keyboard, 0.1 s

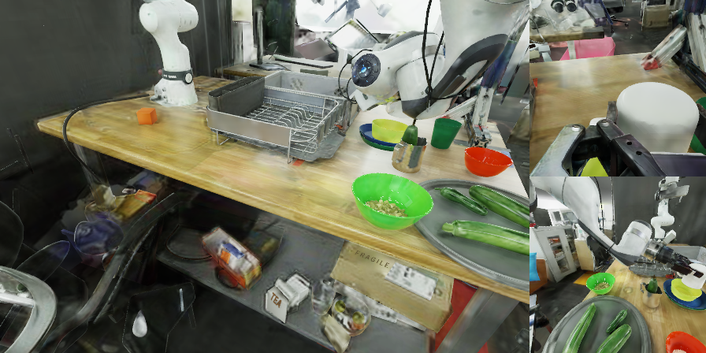R 441 244 872, 65 32 69, 73 -1 -68, 68. Camera 407, 1 54 84, 100 -2 0

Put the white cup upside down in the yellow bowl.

> x40
